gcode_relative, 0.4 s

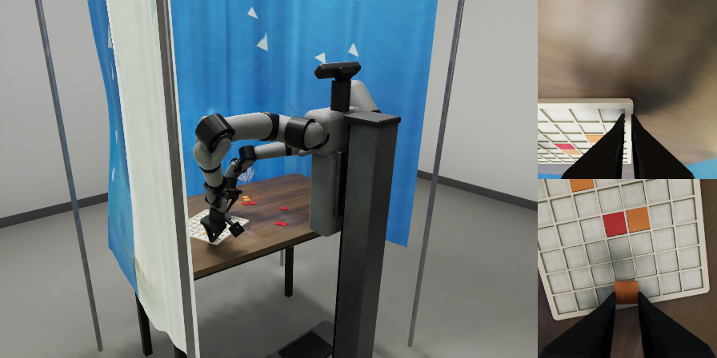R 423 163 40, -6 33 -94, 98 18 0, 24. L 276 313 17, 24 9 -97, -35 94 0, 7. Camera -852 983 719, 72 -60 -34, -64 -77 0

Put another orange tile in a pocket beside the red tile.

T1 G91 G1 X-10.0 Y25.7 Z-3.6 A0.3 B0.1 C4.3 S18.1
T2 G91 G1 X0.0 Y0.0 Z0.0 A0.0 B0.0 C0.0 S2.2
